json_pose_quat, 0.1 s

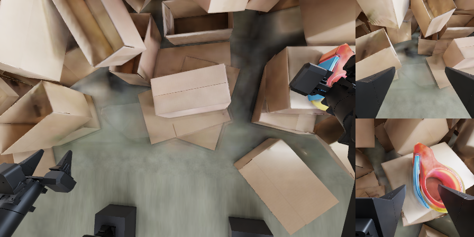R 543 -426 319, 56 -26 -79, -46 -89 -3, 55. L 355 281 392, 77 1 -64, 0 -100 -2, 86. Camera 412 -138 780, 10 19 -98, 1 -98 -19
{"right": {"position": [0.543, -0.426, 0.319], "rotation": [0.062, 0.917, -0.229, 0.321], "gripper": 0.055}, "left": {"position": [0.355, 0.281, 0.392], "rotation": [0.010, -0.905, 0.004, -0.426], "gripper": 0.086}}

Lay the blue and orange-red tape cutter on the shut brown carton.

{"right": {"position": [0.550, -0.429, 0.309], "rotation": [0.059, 0.919, -0.221, 0.321], "gripper": 0.056}, "left": {"rotation": [0.010, -0.904, 0.004, -0.426]}}
